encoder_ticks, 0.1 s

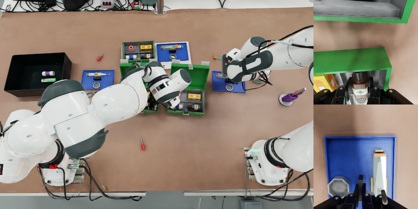R joints 33 14 -15 -148 11 161 -76, 424 -405 28, 0 0 -100, 100 -9 0, 9. L joints -90 45 30 -101 -10 111 35, 271 85 26, -6 50 -87, -100 1 7, 33. Camera -99 25 1034, 35 1 -94, 0 -100 -1
2423,2206,1874,369,2174,3884,1180,9,1020,2555,2390,900,1933,3316,2451,33

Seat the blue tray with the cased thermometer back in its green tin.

2449,2134,1837,360,2111,3823,1226,0,1022,2547,2394,931,1940,3280,2449,34
